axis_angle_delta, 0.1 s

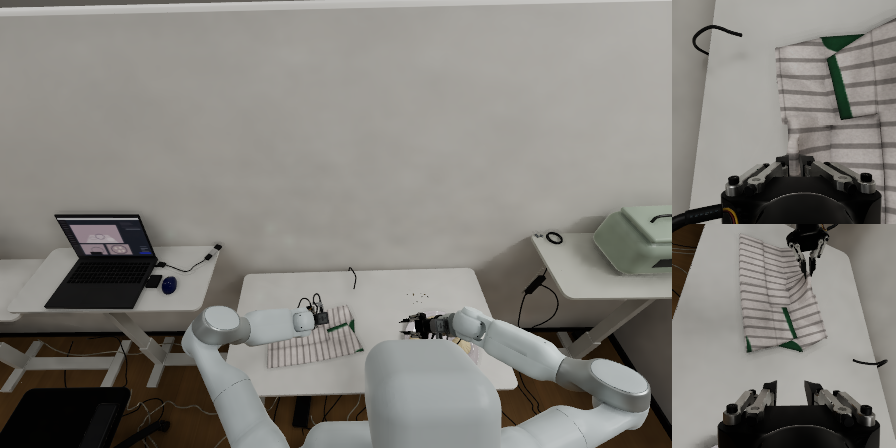R 480 -160 213, 35 57 -74, 91 -1 42, 31. L 598 180 97, 53 -8 -85, -85 -15 -51, 12. Camera -82 76 1356, 70 0 -72, -2 -100 -2

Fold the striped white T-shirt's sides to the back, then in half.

right position: 0.0 0.0 0.0; rotation: 0.96 -0.18 0.23 0.1; gripper: 3.2
left position: -4.2 -1.3 -0.9; rotation: 0.11 -0.96 -0.26 4.5; gripper: 0.0
